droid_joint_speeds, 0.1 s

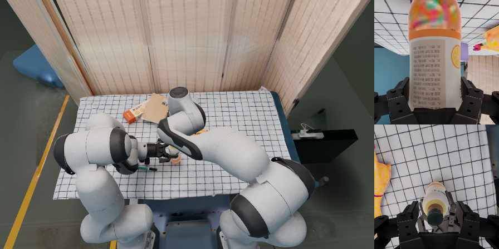R joints 7 -13 26 -133 7 121 86, 390 20 280, 0 1 -100, -98 21 0, 50. L joints 9 14 -5 -149 -88 108 -63, 402 60 124, 12 -95 -29, 99 13 0, 60. Camera -163 -13 1219, 56 0 -83, -1 -100 -1

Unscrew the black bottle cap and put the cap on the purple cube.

[0.01, 0.10, 0.05, 0.10, -0.06, 0.00, 0.10, 0.41, 0.00, 0.04, 0.00, 0.01, -0.01, 0.00, 0.03, 0.76]
